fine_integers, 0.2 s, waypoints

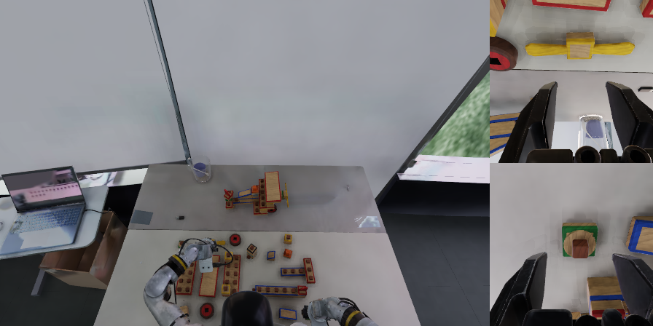R 116 -230 44, 14 -1 -99, 12 99 1, 49. L 367 149 84, 51 1 -86, -1 100 1, 37. Camera -67 -1 1086, 65 -1 -76, -3 -100 -2
11596,-22987,4420,1786,29979,-29,4914,36726,14859,8410,-170,26085,127,3701

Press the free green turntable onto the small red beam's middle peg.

11281,-22897,4296,1706,30095,1,5002,36719,14868,8417,-189,26100,133,3662
